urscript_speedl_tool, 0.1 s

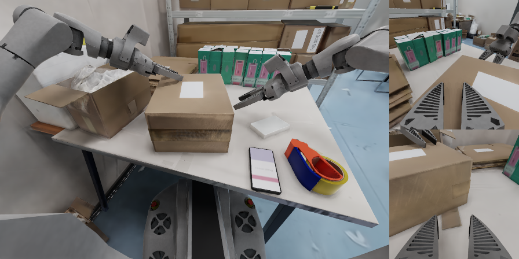R 184 331 587, -70 63 34, 46 2 89, 72. L -76 225 620, 76 50 42, 49 0 -87, 43. Base. Camera 1162, -1 63 78, 100 2 0

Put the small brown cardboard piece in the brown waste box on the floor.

speedl(in_tool([-0.063, -0.037, 0.026, 0.18, -0.20, -0.16]), a=5) # right
rq_move(103) # right
speedl(in_tool([0.000, 0.000, 0.000, 0.00, 0.00, 0.00]), a=5) # left
rq_move(162) # left
set_base([0.000, 0.000, 0.00])
